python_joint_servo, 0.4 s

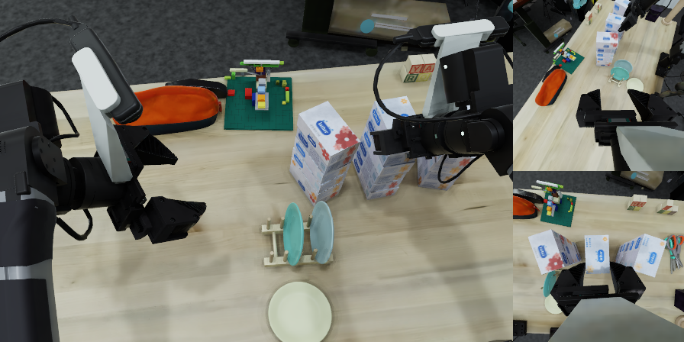R joints 7 83 77 -50 1 1, 380 -205 192, 55 6 -84, 11 -99 0, 66. L joints 10 81 89 -82 47 68, 291 161 277, 32 -69 -65, -90 -43 1, 80. Camera 19 90 768, 49 -5 -87, -11 -99 0
right.servo_j([0.118, 1.450, 1.338, -0.878, 0.010, 0.014])
right.gripper.move(0.066)
left.servo_j([0.176, 1.408, 1.552, -1.431, 0.828, 1.187])
left.gripper.move(0.080)

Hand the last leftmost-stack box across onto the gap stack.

right.servo_j([0.117, 1.431, 1.369, -0.922, 0.009, 0.012])
right.gripper.move(0.084)
left.gripper.move(0.081)
